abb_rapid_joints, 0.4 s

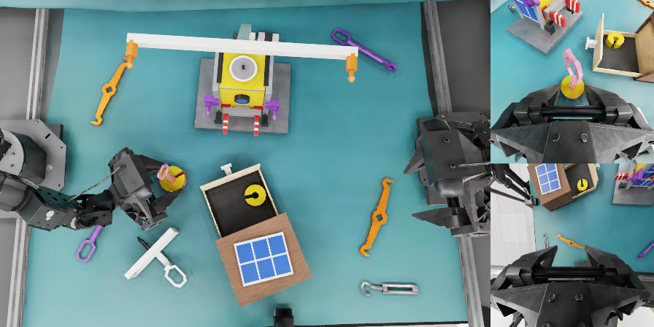R joints 26 -45 45 -4 64 29, -86 -265 214, -13 41 -90, 99 1 -14, 63. L joints -31 7 60 98 41 -149, -30 150 22, 37 -65 -66, -87 -49 0, 52. Camera -150 0 778, 20 -1 -98, -2 -100 0
T_ROB_R: MoveAbsJ [25.8,-44.5,44.9,-3.9,64.2,29.2], vmax, fine, tool0;
T_ROB_R: g_MoveTo 62.8;
T_ROB_L: MoveAbsJ [-30.7,6.6,60.5,98.3,40.8,-149.3], vmax, fine, tool0;
T_ROB_L: g_MoveTo 51.7;

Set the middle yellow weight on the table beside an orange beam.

T_ROB_L: MoveAbsJ [-34.6,1.2,62.6,90.3,41.8,-143.7], vmax, fine, tool0;
T_ROB_L: g_MoveTo 62.8;
